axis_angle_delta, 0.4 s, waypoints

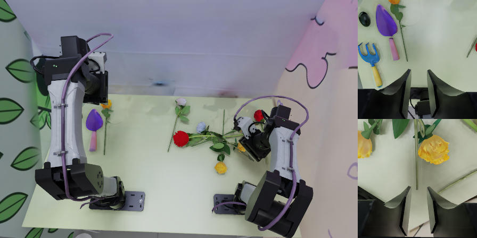R 173 -277 77, 21 23 -95, 72 -69 0, 26. L 268 269 269, 48 0 -88, 0 -100 0, 26. Camera -157 0 870, 52 1 -86, 3 -100 0

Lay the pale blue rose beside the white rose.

right position: 0.5 1.1 -3.9; rotation: 0.87 -0.47 0.16 1.6
left position: 0.0 0.0 0.0; rotation: -0.29 -0.79 -0.54 0.1; gripper: 2.6
